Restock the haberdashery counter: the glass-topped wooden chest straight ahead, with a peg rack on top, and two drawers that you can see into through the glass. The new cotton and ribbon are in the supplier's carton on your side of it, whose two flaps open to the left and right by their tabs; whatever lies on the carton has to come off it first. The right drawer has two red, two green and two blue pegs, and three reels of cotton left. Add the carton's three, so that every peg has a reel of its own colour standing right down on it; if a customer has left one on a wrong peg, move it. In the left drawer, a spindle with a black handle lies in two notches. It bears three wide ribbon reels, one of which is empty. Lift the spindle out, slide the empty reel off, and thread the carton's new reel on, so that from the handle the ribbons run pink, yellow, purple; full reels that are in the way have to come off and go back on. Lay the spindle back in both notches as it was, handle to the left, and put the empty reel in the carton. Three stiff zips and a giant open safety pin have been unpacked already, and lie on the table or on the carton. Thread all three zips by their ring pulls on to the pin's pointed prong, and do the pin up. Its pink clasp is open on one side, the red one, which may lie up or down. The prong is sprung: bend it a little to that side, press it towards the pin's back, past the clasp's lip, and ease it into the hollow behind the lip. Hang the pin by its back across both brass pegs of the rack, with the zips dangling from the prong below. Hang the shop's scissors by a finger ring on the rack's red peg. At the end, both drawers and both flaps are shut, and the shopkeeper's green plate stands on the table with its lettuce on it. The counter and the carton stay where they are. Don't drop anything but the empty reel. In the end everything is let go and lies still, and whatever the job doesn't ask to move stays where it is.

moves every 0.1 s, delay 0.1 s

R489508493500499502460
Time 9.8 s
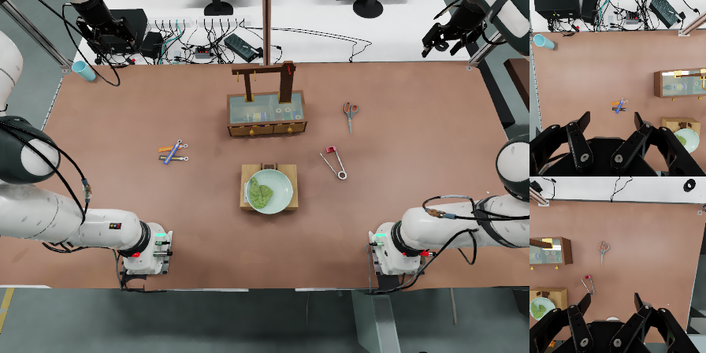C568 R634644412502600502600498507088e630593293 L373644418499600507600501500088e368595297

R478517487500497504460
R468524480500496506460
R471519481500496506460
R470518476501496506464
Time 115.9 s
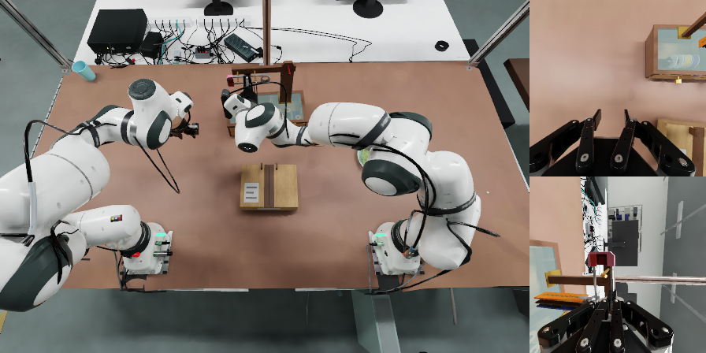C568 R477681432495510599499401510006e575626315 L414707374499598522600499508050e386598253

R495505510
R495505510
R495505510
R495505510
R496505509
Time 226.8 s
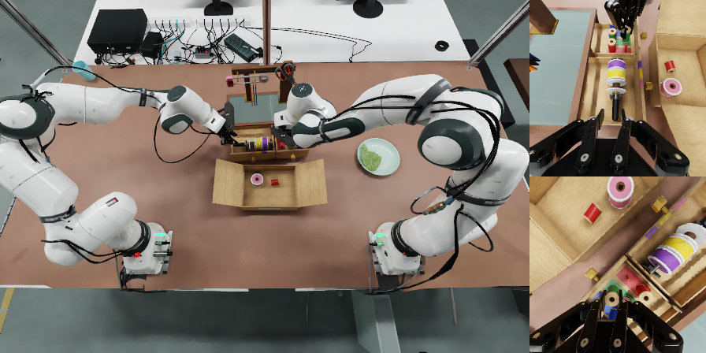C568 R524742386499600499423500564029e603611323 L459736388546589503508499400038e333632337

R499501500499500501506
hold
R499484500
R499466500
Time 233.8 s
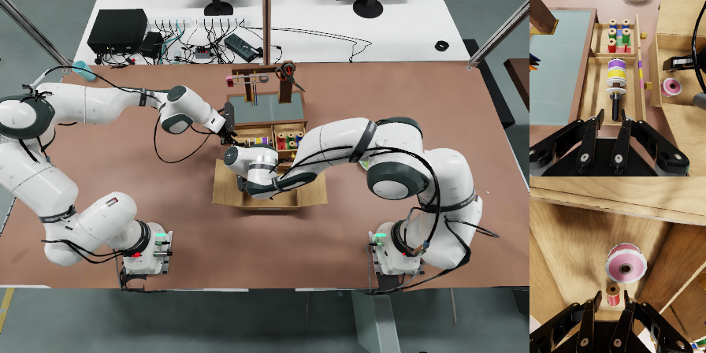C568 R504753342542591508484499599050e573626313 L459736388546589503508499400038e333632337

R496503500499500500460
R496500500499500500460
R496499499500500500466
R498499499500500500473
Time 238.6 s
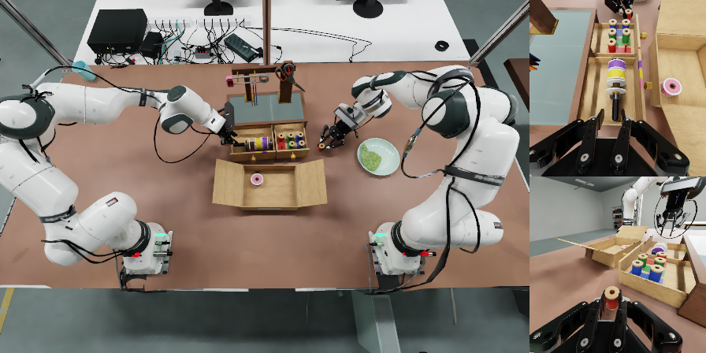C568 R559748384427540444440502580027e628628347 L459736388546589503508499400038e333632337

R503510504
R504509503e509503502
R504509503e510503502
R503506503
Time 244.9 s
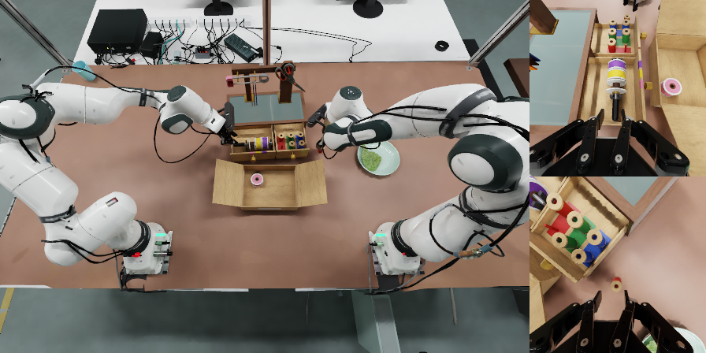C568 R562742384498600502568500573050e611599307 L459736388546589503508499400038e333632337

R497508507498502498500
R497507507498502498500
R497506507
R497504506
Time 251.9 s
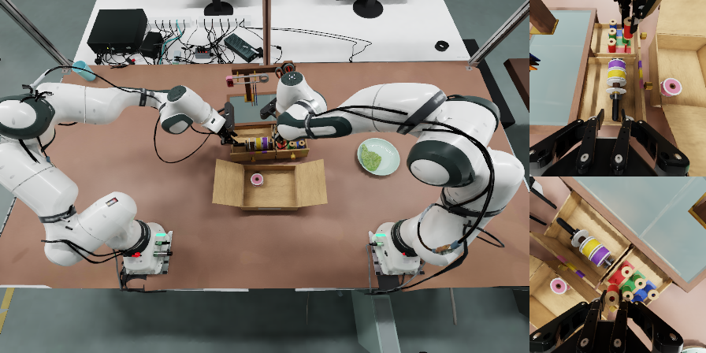C568 R515731383499600498568502573029e594609314 L459736388546589503508499400038e333632337

R498509503503502499490
R499507502503502499490
R499506501503502499490
R500504501502501498490
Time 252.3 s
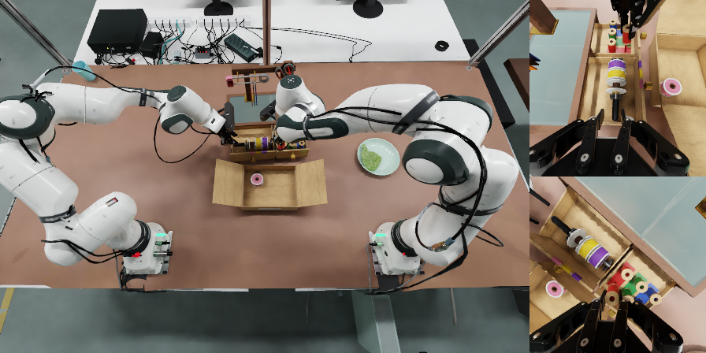C568 R514734384499600498568502573029e593611315 L459736388546589503508499400038e333632337

R500503500502501498490
R500503501502501498490
R500503501503501499490
R499503501503501499490
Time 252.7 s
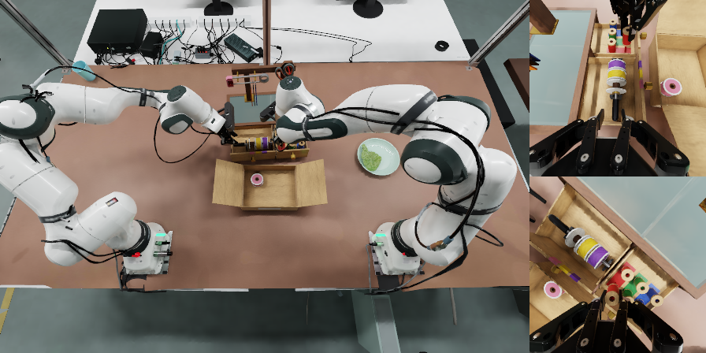C568 R514735384499600498569502573029e593611315 L459736388546589503508499400038e333632337

R500504501503501499490
R500505500502501498490
R501505500502501498490
R501505500502501498490
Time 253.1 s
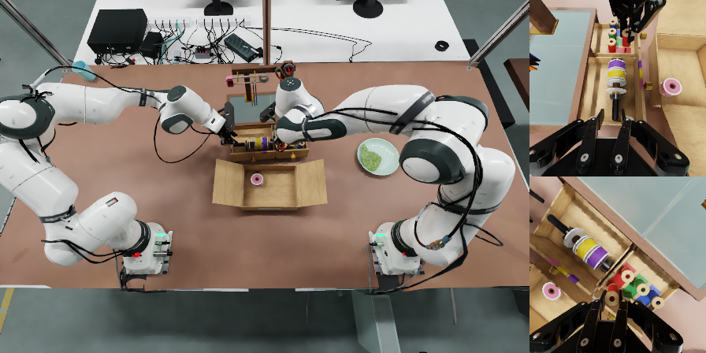C568 R514736384499600498569502573029e592612316 L459736388546589503508499400038e333632337

R500503501503501499490
R500502501503502499490
R500502500503502499490
R500501500502502499490
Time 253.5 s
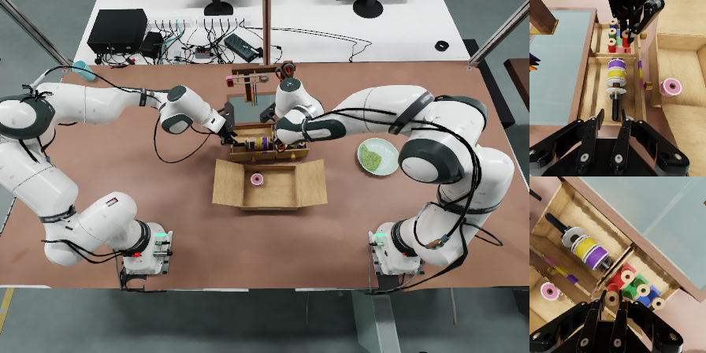C568 R514737384499600498568502573029e592612316 L459736388546589503508499400038e333632337

R500501500502502499490
hold
hold
hold
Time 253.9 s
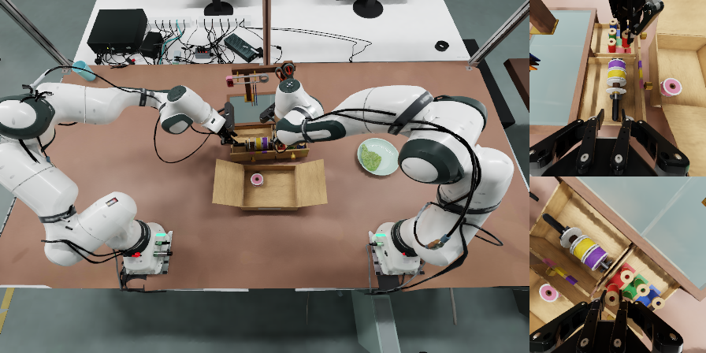C568 R514737384500600499569501572029e592612316 L459736388546589503508499400038e333632337

hold
R500501500500500499490
R500501501
R500502501499500498490
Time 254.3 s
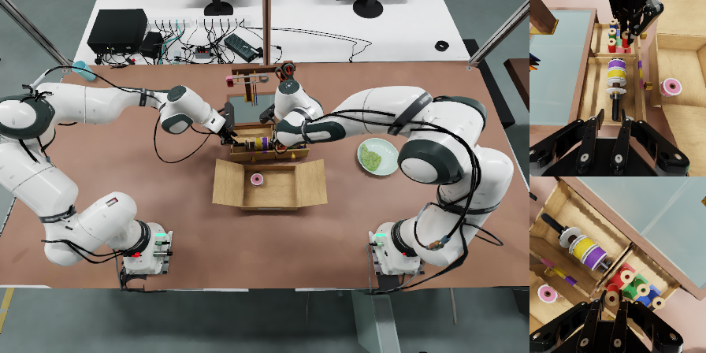C568 R514737384500600500570500572029e592612316 L459736388546589503508499400038e333632337

R500502502
R500502502
R500501502
R500500502
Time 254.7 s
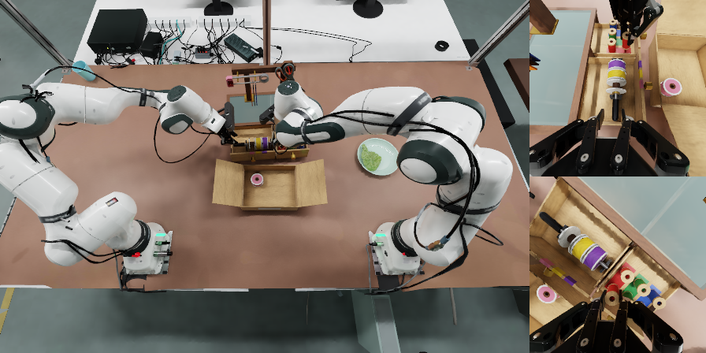C568 R514738384501600500570499572029e591612316 L459736388546589503508499400038e333632337

R500500502
R500500502
hold
hold
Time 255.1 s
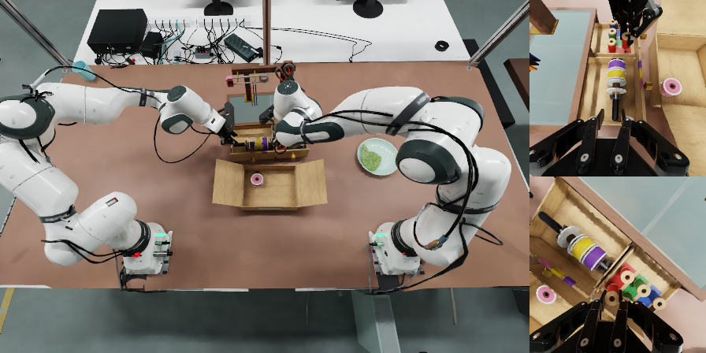C568 R514738384502600499570499572029e591613316 L459736388546589503508499400038e333632337

hold
hold
hold
hold
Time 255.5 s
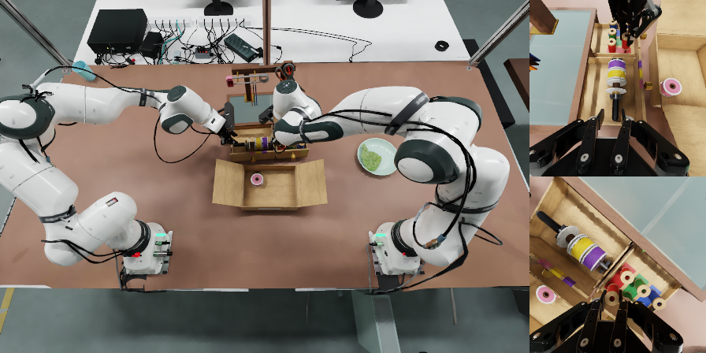C568 R514738384502600499570499572029e591613316 L459736388546589503508499400038e333632337

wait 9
R500501501 L504509499
R500503500 L508517498499500500500
R500506500 L513526498
R500509500 L517530500
R500511500 L517526502
R500513500 L515520504
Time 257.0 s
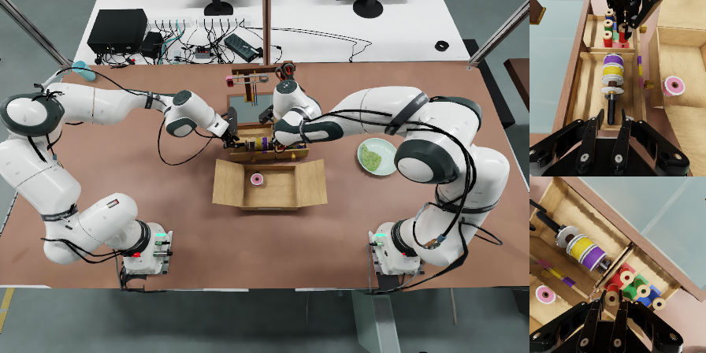C568 R514738384502600499570499572029e591613317 L462743385545589501508497400038e337634340

R500512500 L511513506
R500511500 L507507508
R500509500 L504504508
R500507500 L502502507
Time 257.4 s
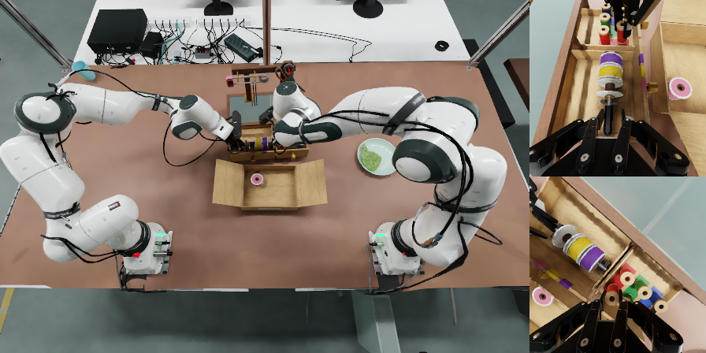C568 R514741384502600499570499572029e590614317 L465748385545589500507496400038e340636343

R500506500499499500514 L502501506
R499505500499499500506 L502501505
R500505500499499500506 L502501505
R500505499 L502501504
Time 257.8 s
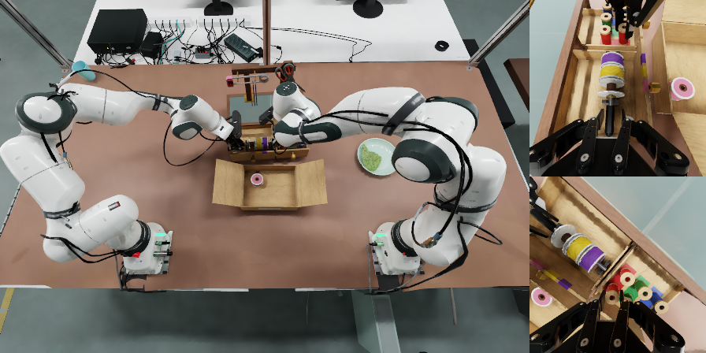C568 R514741385502600499570499572034e590614317 L465748386545589501508497400038e341637343

R499489498 L502501502
R499472498500500500500
R499466497
R501462491499507500500 L500500500499500500462
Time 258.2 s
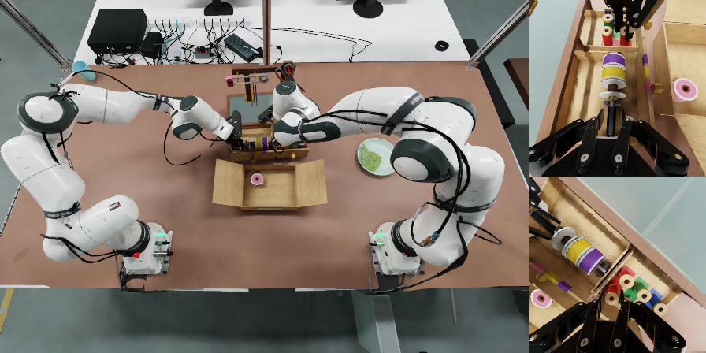C568 R513740386502600499570499572035e590614317 L465749387546589502508498400038e341637344

R503461485498513499500 L500500500499500500462
R504464479498520499540 L499500500499500500463
R503467475497525499540 L499500499499500500480
R501470473497527500540 L499500499499500500483
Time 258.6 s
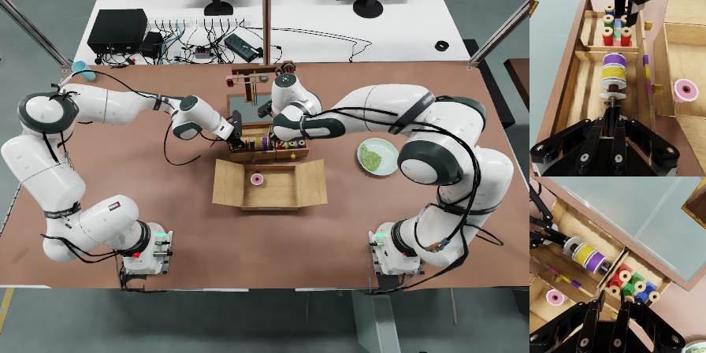C568 R513731385502600500577498563041e592611315 L466749387546589502508498400017e341638344

R501472472496529500531 L499500499499500500483
R502473472496529500518 L499488499499500500483
R502473472496530500506 L499477499
R501472472496530501500 L499468499500500498490
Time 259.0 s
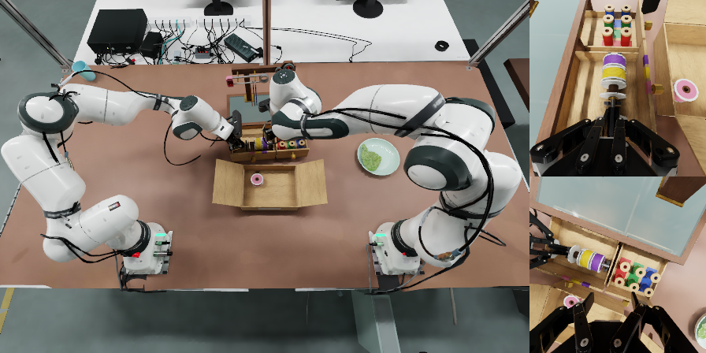C568 R511723381503600499593498537078e593609311 L466748387546589502509498400017e340637343

R501472472496530501500 L499461499500500496490
R500471473495529501500 L497466497501500490490
R500471474495529501500 L494472493501501485490
R499471475495529501500 L494479489501502480490
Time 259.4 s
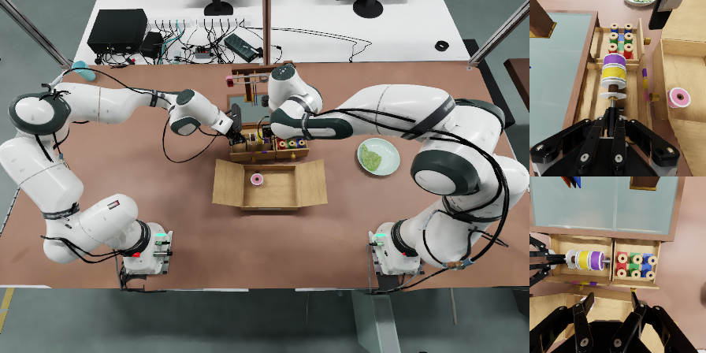C568 R509718377502600498599498513078e594607308 L467739389550586504510499401017e337637342

R498471477496529502500 L496481486501502476490
R496471478496529502500 L498482486502502473490
R494470479495530502500 L500482487502502472490
R494470479495530502500 L502481487503502471490
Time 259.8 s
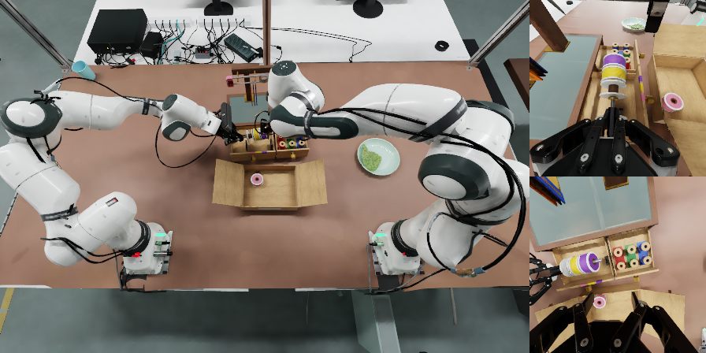C568 R507711374500600497599499485078e596605305 L466735389566575506510498401017e328642340

R492470481495529502500 L503478488504502469490e456564491
R491471483495529502500 L504477488504502471490
R491471484495529502500 L503477488504502474490
R490472486495529502500 L503478489503501479490
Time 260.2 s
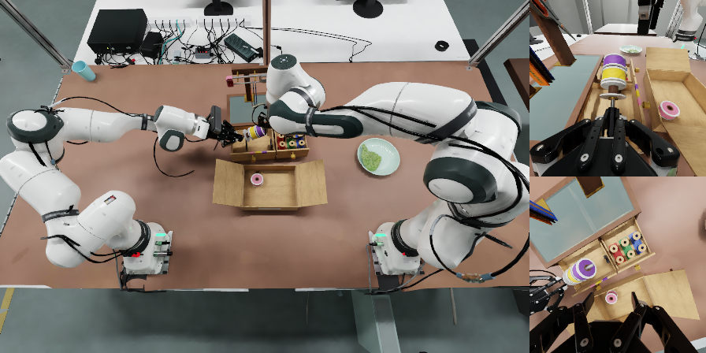C568 R504704372497600496591501458078e597604304 L466733388582556507509498400017e318657339

R489472488495529502500 L502478491503501484490
R488473490495529502500 L501480492503500489490
R487474492495529502500 L500483492503501493490
R486477495495529502500 L499485492503501496490
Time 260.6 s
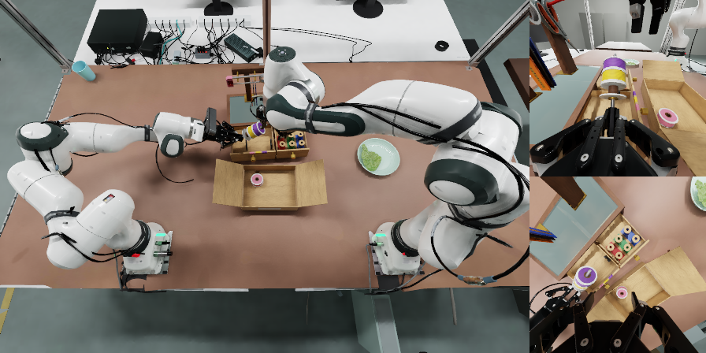C568 R500698372495600496575501434078e597603303 L467731387589544507509497400017e313671336

R485479497495529502500 L498486492503501497490e495492495
R484484501495529502500 L497487493503501498490e496490496
R482488504495529502500 L497488493
R482494508495528502500 L496493494
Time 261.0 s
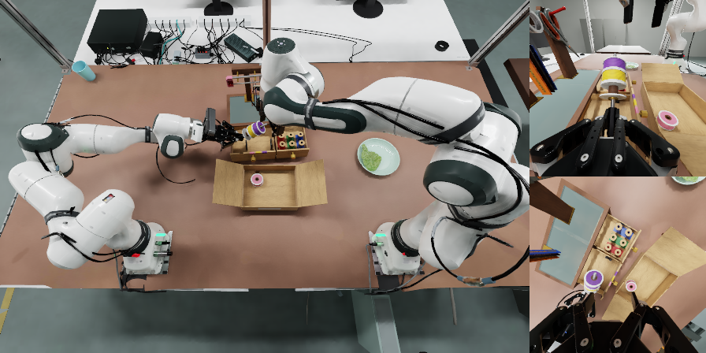C568 R496692374492600498554502416078e596604303 L468729386591541507508500400017e312672336

R482498510495528502500 L496496496
R483503514495528502500 L497499498
R483506517496528502500 L498501500
R483515521496523502500 L499502501
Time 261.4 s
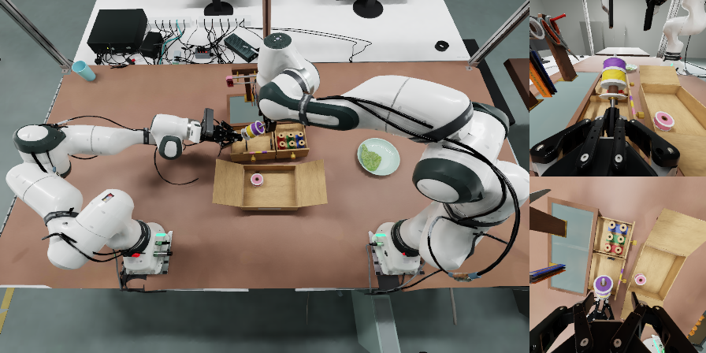C568 R492692379490600499529502404078e593606305 L467727385591540507508500400017e311671335

R483523524497518502500 L500502501
R484524520497512503500 L501501501
R486527512497508503500 L502501501
R488526504497505503500 L503501500
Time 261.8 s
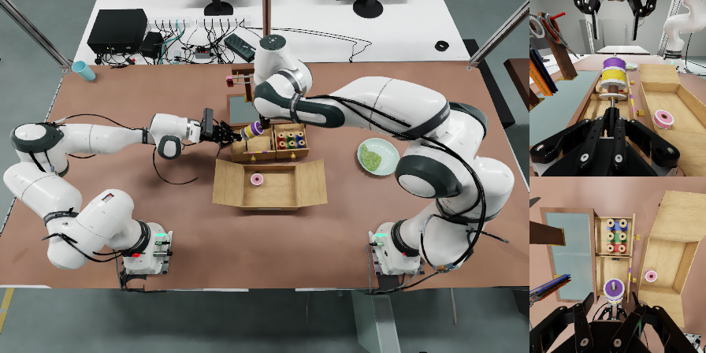C568 R489698387490599501513502401078e588611309 L466727385591542507508500400017e311669335

R490522498497504502500 L504501500
R492515495497503502500 L504500501
R493512494496503503500 L503501501
R493509493496503503500 L501501502e503496503
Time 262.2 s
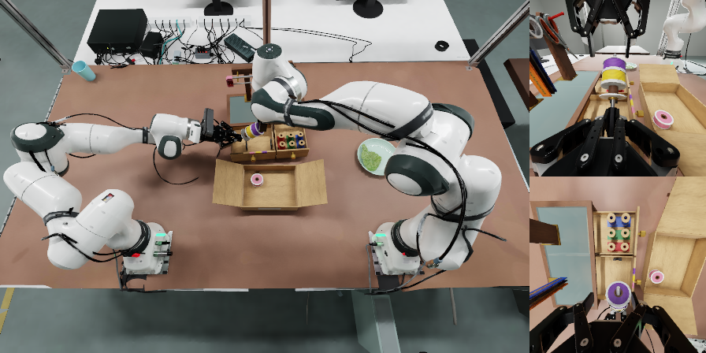C568 R488706388490600501512502401078e584614311 L467727385591542507507500400017e311669335

R494509493497503503500 L500501503e503496502
R494509493497502503500 L499502503
R495509492497502502500 L499502501
R496506491497502502500 L499502501
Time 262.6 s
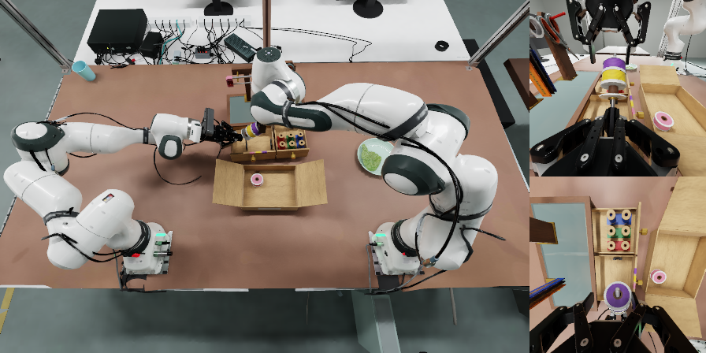C568 R487709389490599501511502401078e583615311 L467727385591541507508499400017e312668335

R496506491497502502500 L499502501
R496506491497502503500
R496505492497502503500
R497503491497502503500
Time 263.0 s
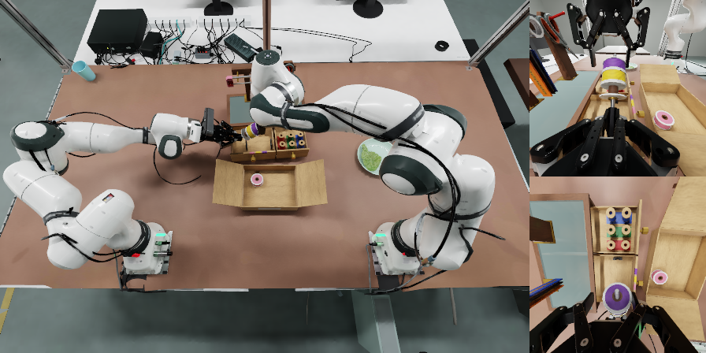C568 R486711389490599501511502401078e583616312 L467727385591542507508500400017e312668335

R497502491496502503500
R498500491496502503500
R498500491496502502500
R498500491497502502500
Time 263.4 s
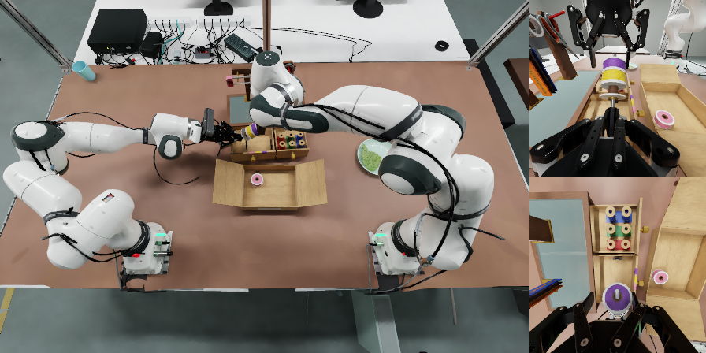C568 R486712389490599501511502401078e582616312 L467728385591542507508500400017e312668335

R499500492497502502500
R500499494
R501499495
R501498497
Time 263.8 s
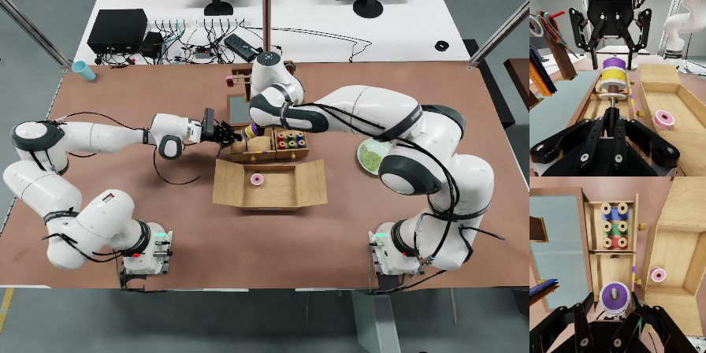C568 R485712387488599498509500400078e582616312 L467728385591542507508500400017e312668335

R502497498
R502497499
R502497499
R502498499
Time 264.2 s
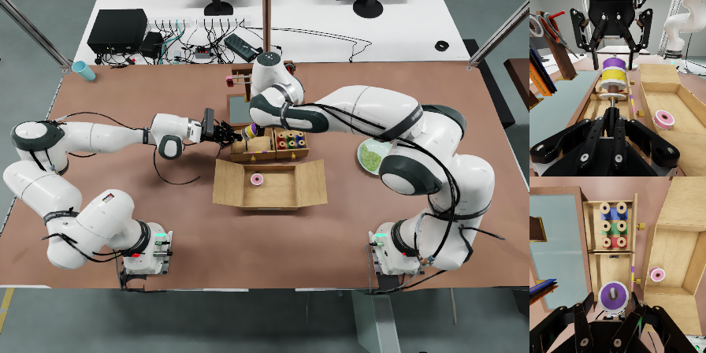C568 R485712387488599498509499400078e583616312 L467728385591542507508500400017e312668335

hold
hold
hold
hold
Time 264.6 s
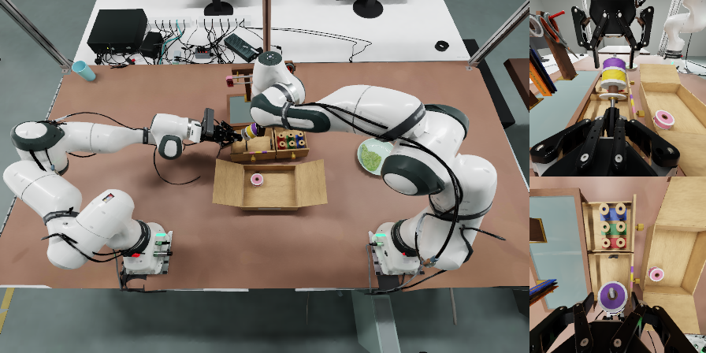C568 R486712386487599498509499400078e583615311 L467728385591542507508500400017e312668335

hold
hold
R500500501500500500460
R501500501500500500460
R502499500500500501460
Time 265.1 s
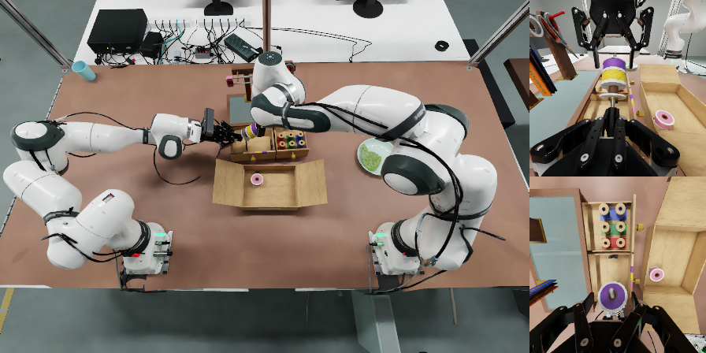C568 R486712386487599498509499400070e583615311 L467728385591542507508500400017e312668335

R502499500500500501460
R503499499500500501460
R503499498500500501460
R503499498500500501460
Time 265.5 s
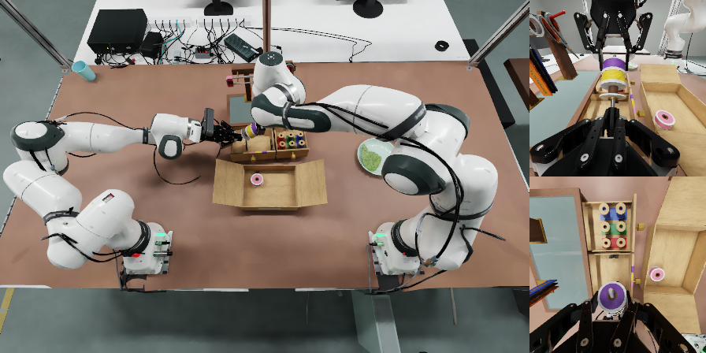C568 R486712387487599498509500400057e584615311 L466728385591542507508500400018e312668335

R503499498
R509495498
R514491499
R523484500
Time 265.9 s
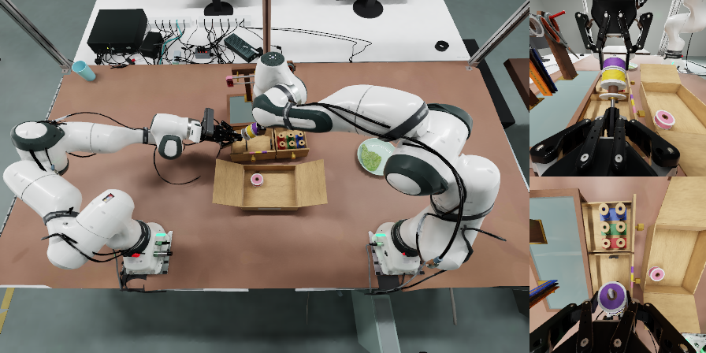C568 R487711387486599499508500400057e585613311 L467728385591542507508500400018e312668335

R529478501
R534474501
R538473501
R539472500
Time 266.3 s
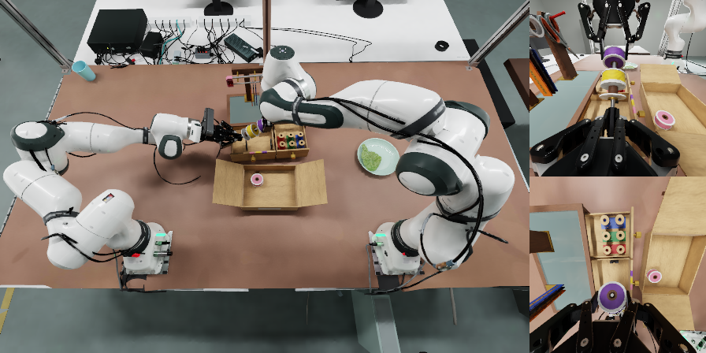C568 R493706387485599499507499400057e590610309 L467728385591542507508500400017e312668335

R540473500
R542488500500497495490
R545504501501497491490
R543515502501497489490
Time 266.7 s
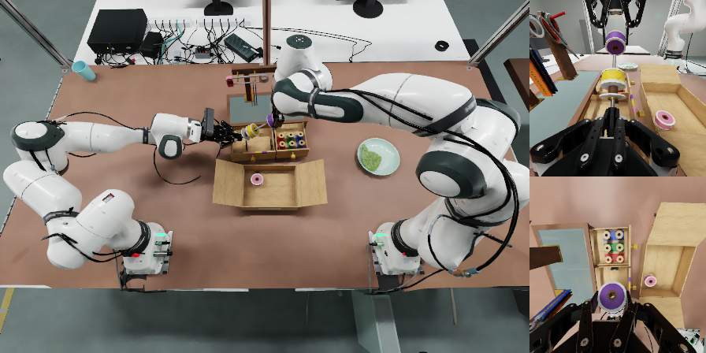C568 R506699387486599498506498400057e597604306 L467728385591542507508500400017e312668335

R543523504502497486490
R543526505502497483490
R541524506503498482490
R541524507503499480490
